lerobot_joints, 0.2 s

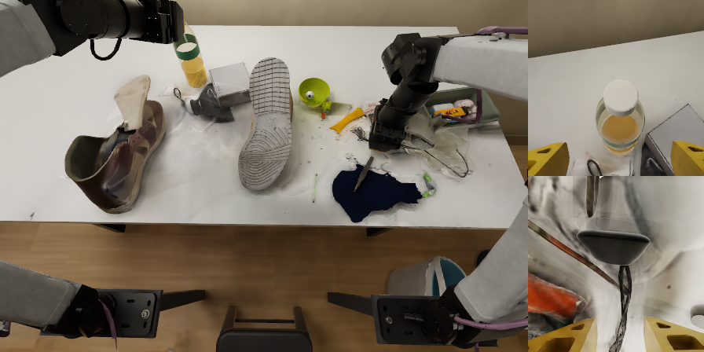R joints 8 120 84 -55 0 114, 377 -257 17, -1 1 -100, -96 29 2, 26. L joints -11 102 85 -19 -1 -1, 509 209 221, 79 -15 -59, -18 -98 1, 58. Camera 57 2 542, 39 1 -92, 2 -100 -1
{"right_j1.pos": 7.6, "right_j2.pos": 119.6, "right_j3.pos": 84.0, "right_j4.pos": -55.3, "right_j5.pos": -0.4, "right_j6.pos": 114.4, "right_grip.pos": 27, "left_j1.pos": -11.4, "left_j2.pos": 102.0, "left_j3.pos": 84.8, "left_j4.pos": -19.1, "left_j5.pos": -0.8, "left_j6.pos": -1.0, "left_grip.pos": 61}

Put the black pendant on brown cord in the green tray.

{"right_j1.pos": 7.9, "right_j2.pos": 119.5, "right_j3.pos": 83.1, "right_j4.pos": -54.3, "right_j5.pos": -0.5, "right_j6.pos": 115.3, "right_grip.pos": 28, "left_j1.pos": -11.4, "left_j2.pos": 102.0, "left_j3.pos": 84.8, "left_j4.pos": -19.1, "left_j5.pos": -0.8, "left_j6.pos": -1.0, "left_grip.pos": 62}
